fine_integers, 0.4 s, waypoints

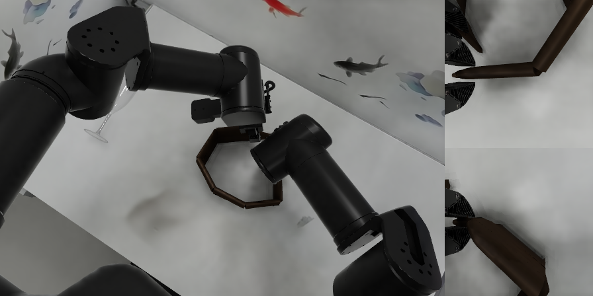R 428 22 42, 5 13 -99, -93 38 1, 10. L 471 92 69, 9 -15 -98, 82 57 -1, 22. Camera 171 10 963, 23 14 -96, 53 -85 0
42777,2239,4238,-16871,25114,1261,970,47089,9237,6867,13907,26414,-1379,2175

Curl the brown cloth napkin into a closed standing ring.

43737,1305,4300,-15807,25822,1116,0,47255,9108,6864,13893,26421,-1380,2232
